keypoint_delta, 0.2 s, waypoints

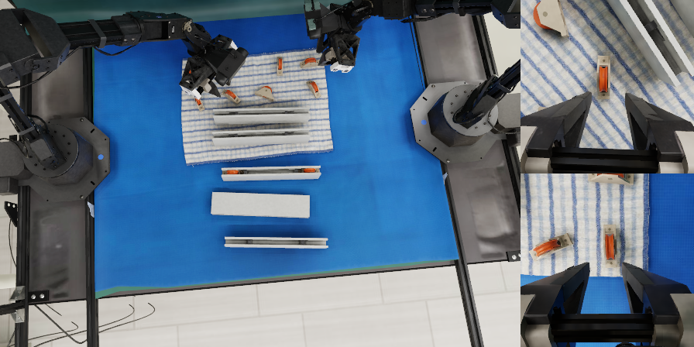R 142 904 494, -39 92 -4, -9 0 100, 31. L -99 906 413, 31 92 -23, -58 -1 -82, 32. Camera 959, -1 98 21, 100 1 0

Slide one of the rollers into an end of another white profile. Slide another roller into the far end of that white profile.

R499505508498499495498499504 L496510498502499501497500494
